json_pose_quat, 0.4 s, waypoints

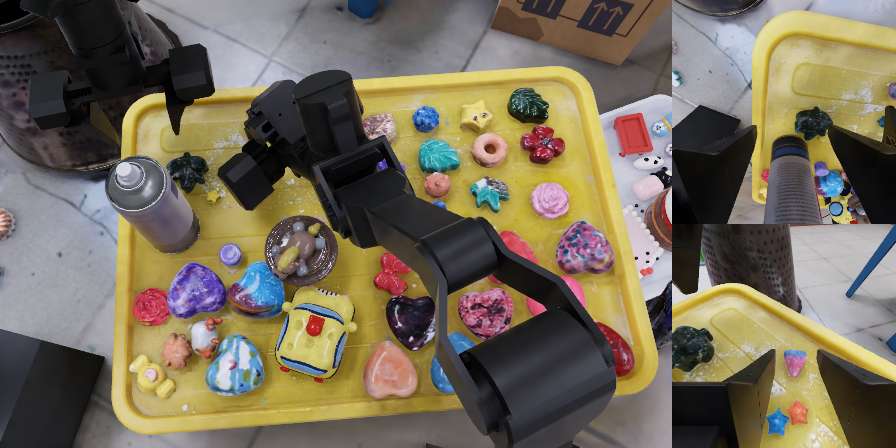R 384 63 29, 45 72 -53, 85 -53 1, 36. L 320 181 71, -23 -11 -97, 46 -89 -1, 65. Camera 70 -109 679, 31 8 -95, 24 -97 0
{"right": {"position": [0.384, 0.063, 0.029], "rotation": [0.232, -0.765, -0.426, -0.425], "gripper": 0.036}, "left": {"position": [0.320, 0.181, 0.071], "rotation": [0.026, 0.963, 0.237, -0.126], "gripper": 0.065}}

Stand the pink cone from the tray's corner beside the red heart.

{"right": {"position": [0.390, 0.072, 0.012], "rotation": [0.233, -0.762, -0.430, -0.425]}, "left": {"position": [0.319, 0.181, 0.071]}}
